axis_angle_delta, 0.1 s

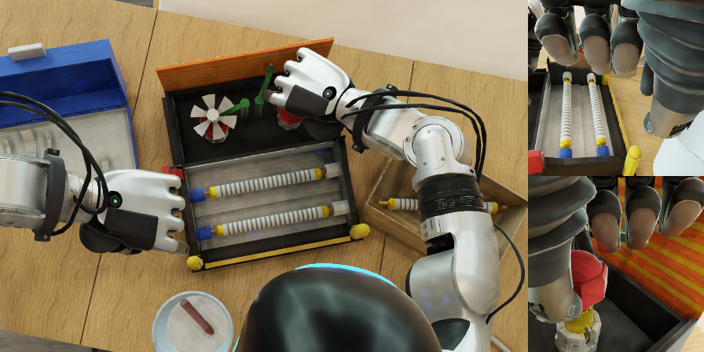R 367 1 93, 4 8 -100, -41 -91 -9, 34, tips -12 -83 137, -13 -130 139, 0 -89 87, 13 -92 84, 29 -94 79. L 164 124 199, -27 -5 -96, 20 -98 0, 24, tips -7 86 142, -9 122 145, 3 86 87, 16 91 87, 32 92 84. Camera 149 27 879, 16 0 -99, 18 -98 3

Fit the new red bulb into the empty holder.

right position: -0.1 0.2 0.5; rotation: 0.58 -0.79 0.21 2.0; gripper: 1.8; thumb: 0.0 0.1 0.0; index: 0.0 0.0 0.0; middle: 0.0 0.0 0.0
left position: 0.0 0.0 0.0; gripper: 2.4; thumb: 0.0 0.1 0.0; index: 0.0 0.0 0.0
